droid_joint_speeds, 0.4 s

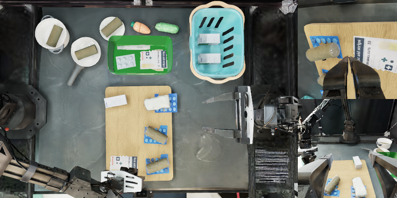R joints 2 -56 70 1 -14 -1, -7 -173 292, -3 100 0, 100 3 1, 63. L joints -32 20 12 19 40 49, -216 25 69, -2 -41 -91, 3 91 -41, 0. Camera 16 -9 868, 4 -2 -100, 0 -100 2

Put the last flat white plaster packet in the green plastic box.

[0.00, 0.00, 0.00, 0.00, 0.00, 0.00, 0.00, 0.02, 0.16, 0.00, 0.06, -0.16, -0.06, 1.00]
